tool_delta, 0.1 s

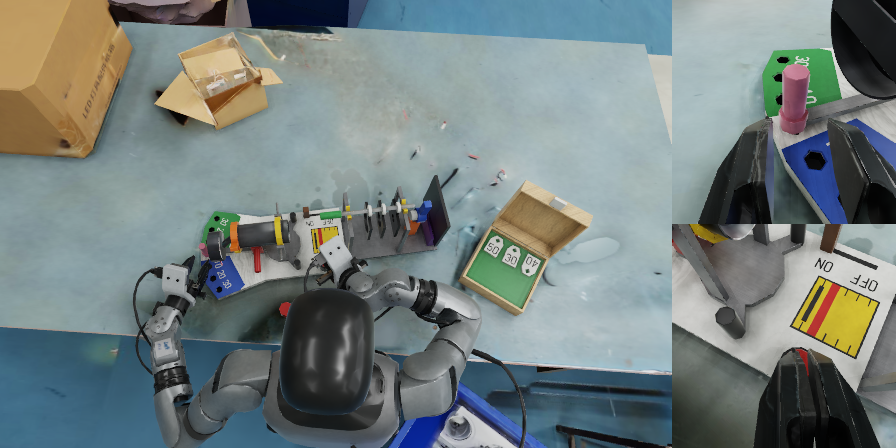R -2 905 291, -44 67 60, 81 0 59, 3. L -291 933 293, 21 31 93, 97 -1 -22, 30. Camera 983, 2 92 38, 100 -2 0

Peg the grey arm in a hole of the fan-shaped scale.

R500500500500500500499 L503498506500501501498
